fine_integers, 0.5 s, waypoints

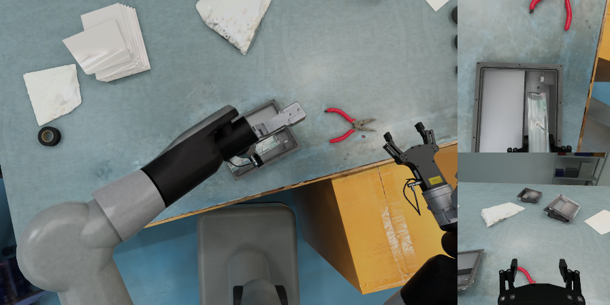R 455 -329 224, 92 25 -30, 27 -96 1, 69. L 429 10 74, -5 -24 -97, -86 -48 16, 33. Camera 381 81 908, 6 0 -100, -2 -100 0
45523,-32906,22443,-23934,-3424,-17613,6940,42884,1034,7381,25200,-14475,1111,3308

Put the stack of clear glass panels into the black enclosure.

45523,-32906,22443,-23934,-3424,-17613,6940,42783,643,5940,25210,-14483,1128,0
